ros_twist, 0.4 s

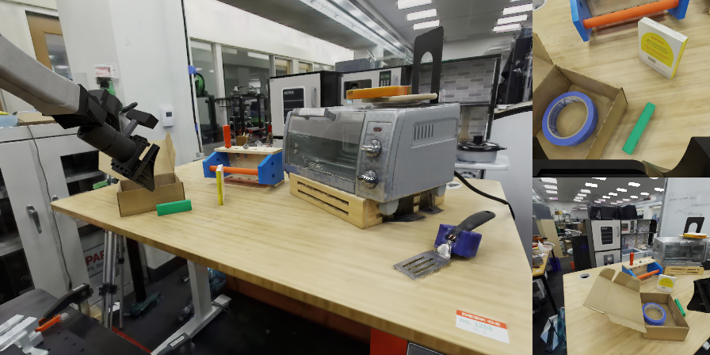R 415 197 93, 74 1 -67, -13 -98 -17, 50. Camera -23 -444 289, 82 51 -27, 51 -86 -6

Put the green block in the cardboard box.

twist: {linear: {x: 0.028, y: -0.013, z: -0.060}, angular: {x: 0.03, y: -0.08, z: -0.40}}
gripper: {position: 0.050}
